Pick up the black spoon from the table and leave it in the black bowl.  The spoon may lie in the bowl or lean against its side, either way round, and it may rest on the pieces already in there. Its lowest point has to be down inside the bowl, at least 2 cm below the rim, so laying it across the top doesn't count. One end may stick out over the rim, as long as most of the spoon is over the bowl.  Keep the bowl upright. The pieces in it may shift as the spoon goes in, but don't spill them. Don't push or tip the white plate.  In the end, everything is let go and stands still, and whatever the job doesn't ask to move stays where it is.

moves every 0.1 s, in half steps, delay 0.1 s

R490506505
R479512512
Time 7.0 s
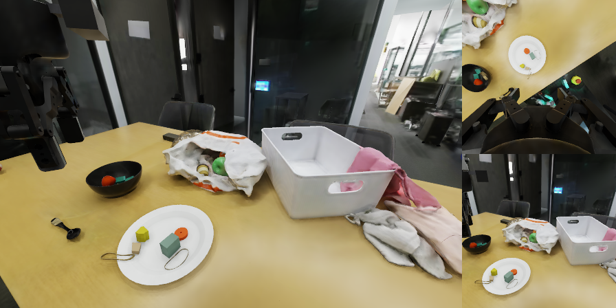C526 R447528302500600499543499410085

R451528529500508500494
R426546544500516500494
R395566562500532500483
R373584574500544500483
R358598582499556502477
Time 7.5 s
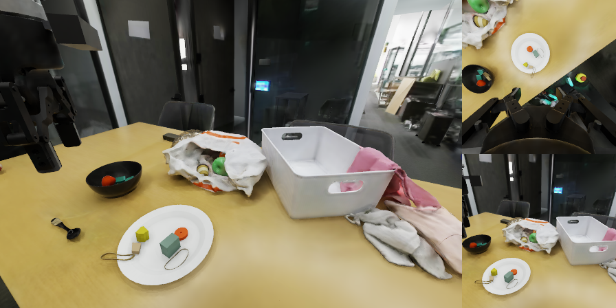C526 R439532307500600499537499407079

R348606585499562502478
R346616585499566502477
R344622584499568502478
R348630581500568500478
R353636578500568500479
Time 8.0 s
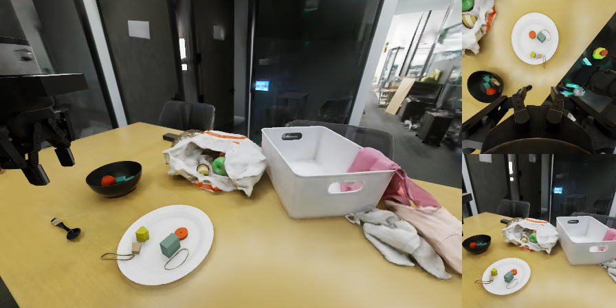C526 R416548322500600500502500400046

R358644573500568500486
R363650571500568500487
R376654562500564500500
R386656557498560499500
R407644545498546501500
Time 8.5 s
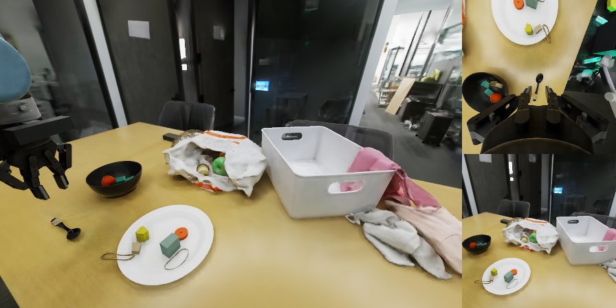C526 R396569334500600501468501405032

R422632535498532501500
R443606522498520501500
R458584514498510499500
R474556504
R485536500
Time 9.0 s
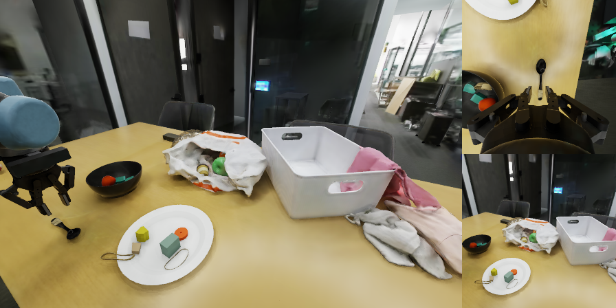C526 R386585339500600500455500411032

R493522496
R495514494
R498510493
R498508493
R498508493
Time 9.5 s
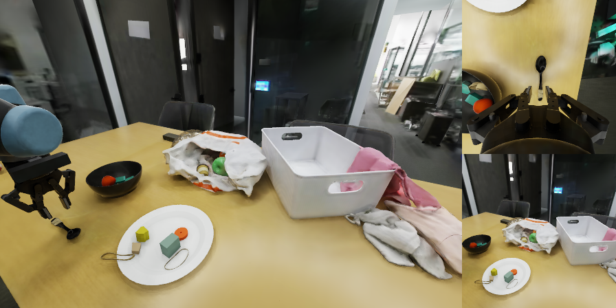C526 R386587339500600500455500411032

R499506496
R499502498
hold
hold
hold
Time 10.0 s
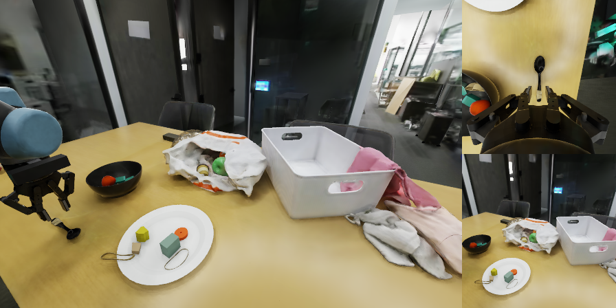C526 R385588339500600500455500411032

R511510493
R519520485
R519542485
R516560488
R511560493
R507556498
R504542499
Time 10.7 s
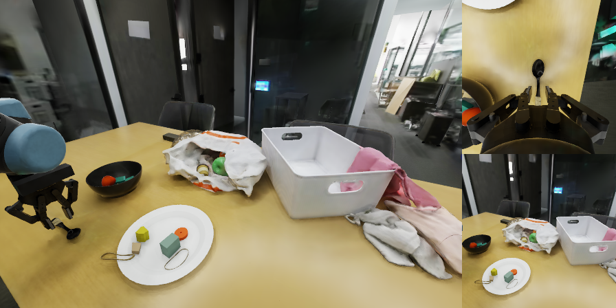C526 R387595337500600499455500411032

R504530501
R504518501
R504510501
R504506501
R504502501
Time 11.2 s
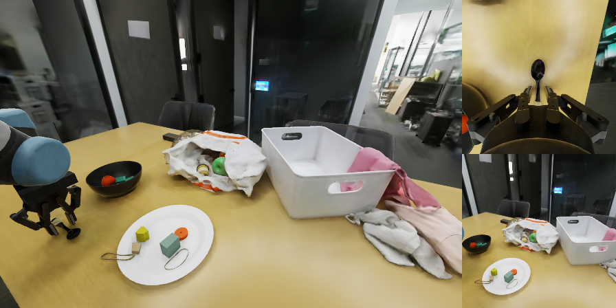C526 R387599337500600500455500411032

R502502501500500500468
R502500501500500500468
R500500500500500500468
hold
R500500500500500500484
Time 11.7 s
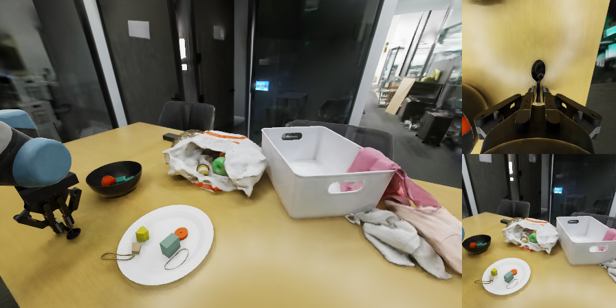C526 R388599337500600500455500411009

R500500500500500500491
R500500500500500500491
R500500500500500500491
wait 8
R499486502
R499470502
R504434516501498502491
R507398531503494505491
R516372570505480516491
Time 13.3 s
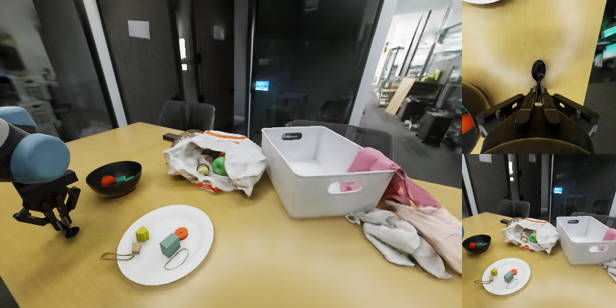C526 R388595337500600499456499410009

R523356603509468526491
R532366642510456535491
R538380669513448540491
R542410684514444542491
R546438692514444542491
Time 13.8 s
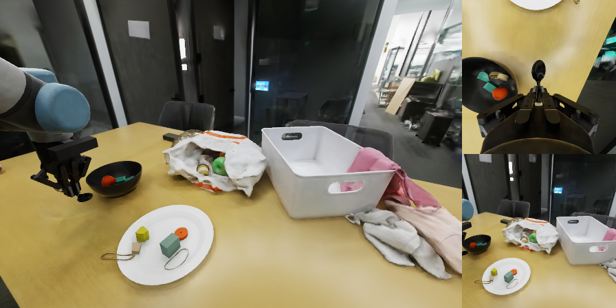C526 R391578353487599501471497404009

R543466679512452535491
R540486661510462528491
R532496627507474519491
R524502597505486512491
R514502563502492507491
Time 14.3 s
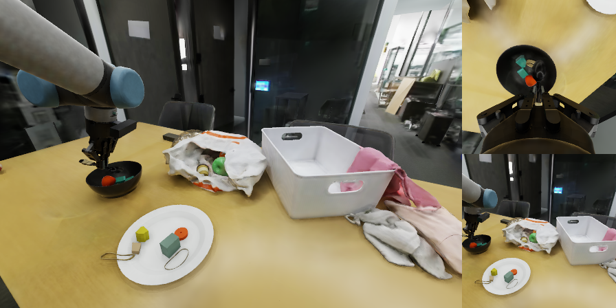C526 R398573379469595501495500400009

R509502538
R504500522
R503498511
R500498506
R501498504
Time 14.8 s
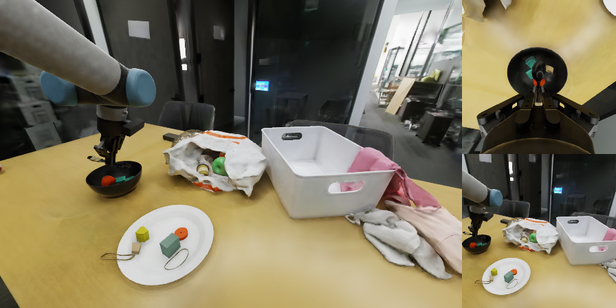C526 R399574383468595501497500400009

R499498504
hold
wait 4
R500514500
R499530502
R499556504
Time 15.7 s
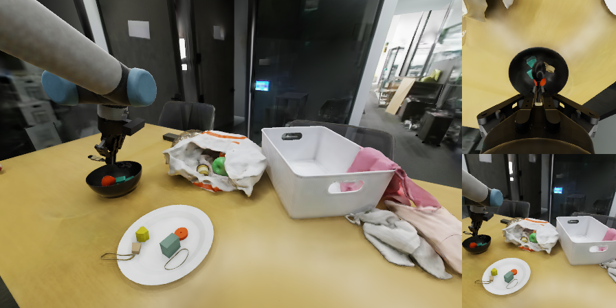C526 R399574384468595501497500400009

R499580502
R498584501
R498578499
R499562498
R497548497
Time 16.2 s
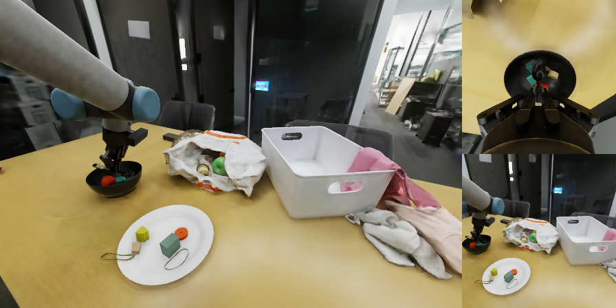C526 R399584385468595502497501400009

R497532495
R497520495
R497512495
R497508495
R497506497
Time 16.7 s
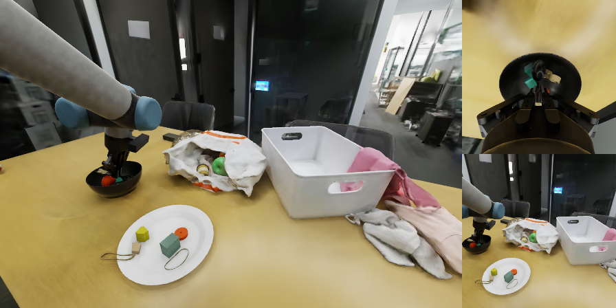C526 R399588385468595502497501400009

R497504497
R499504498
hold
hold
hold
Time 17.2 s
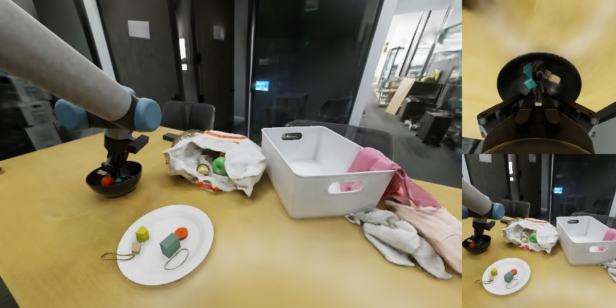C526 R399589384468595501497500400009

R500498500500500500519
R500498500500500500519
R500498500500500500519
R500498500500500500519
R500498500500500500509
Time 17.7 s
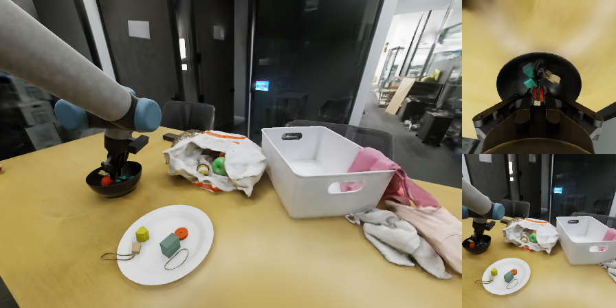C526 R399589384467595501497500400023

hold
hold
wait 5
R504486501
R508474502
R510440501
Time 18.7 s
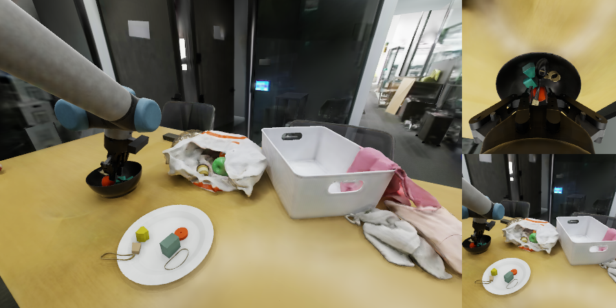C526 R399588384467595501497500400028

R514410502
R514392502502500501535
R514382502502500501535
R510398501502500501540
R508416500502500501540
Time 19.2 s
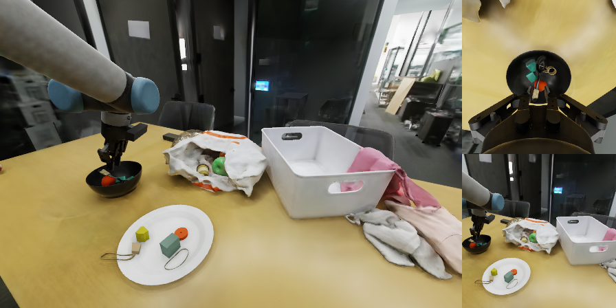C526 R400575384467594501497500400043

R506444502500500500527
R506464502500500500512
R505480504
R503488503
R503492503
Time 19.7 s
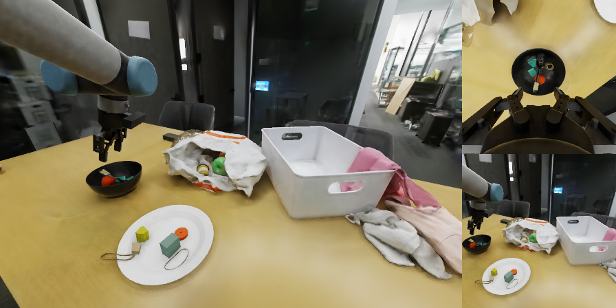C526 R400568384467594501497500400070

R504494501
R504496501
R504498501
hold
hold
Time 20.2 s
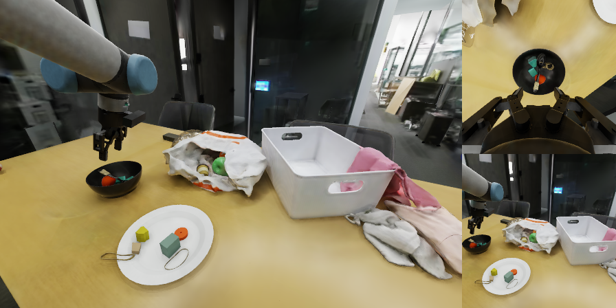C526 R401568384467594501497500400070

hold
hold
hold
hold
hold
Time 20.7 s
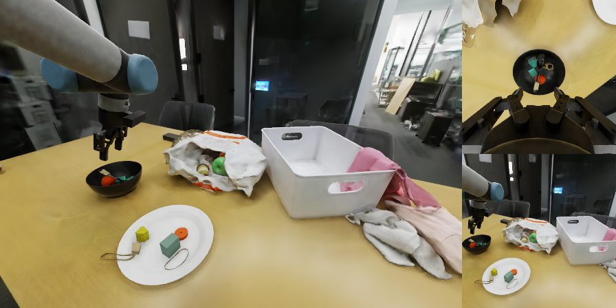C526 R401568384467594501497500400070

hold
hold
hold
hold
hold
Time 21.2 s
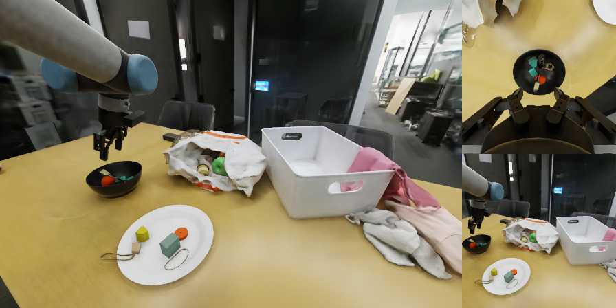C526 R401567385467594501497500400070

done
